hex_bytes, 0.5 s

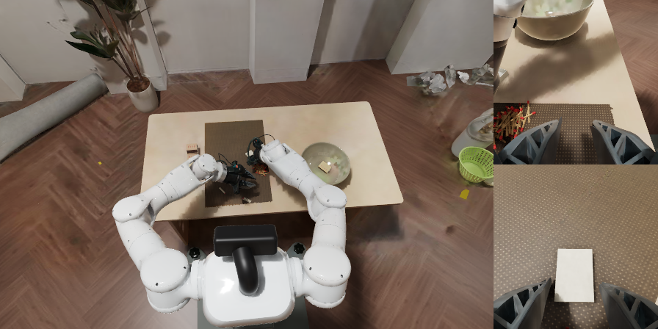R 23 1246 741, -34 82 46, 80 0 60, 45. L 16 1165 567, 78 62 7, 8 0 -100, 26. Camera 1262, 0 87 49, 100 1 0

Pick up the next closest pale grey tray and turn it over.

7FD7F58048148097F695E800800800800800800B5E
